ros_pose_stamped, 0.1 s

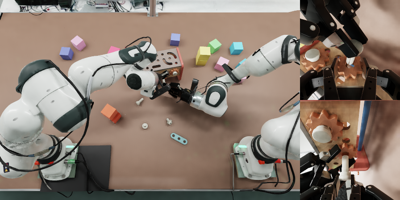R 350 -56 92, 49 86 -12, -15 -6 -99, 25. L 405 -48 87, 46 -41 -79, -27 78 -56, 52. Camera -87 27 1040, 35 0 -94, 0 -100 0
right_pose: {position: {x: 0.3499, y: -0.0564, z: 0.0923}, orientation: {x: -0.714, y: 0.226, z: -0.137, w: 0.648}}
right_gripper: {position: 0.0252}
left_pose: {position: {x: 0.4049, y: -0.0475, z: 0.0871}, orientation: {x: -0.199, y: 0.925, z: -0.261, w: 0.190}}
left_gripper: {position: 0.0516}

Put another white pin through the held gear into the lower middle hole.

right_pose: {position: {x: 0.3503, y: -0.0538, z: 0.0900}, orientation: {x: -0.710, y: 0.231, z: -0.136, w: 0.651}}
right_gripper: {position: 0.0002}
left_pose: {position: {x: 0.4057, y: -0.0454, z: 0.0847}, orientation: {x: -0.197, y: 0.927, z: -0.259, w: 0.188}}
left_gripper: {position: 0.0107}
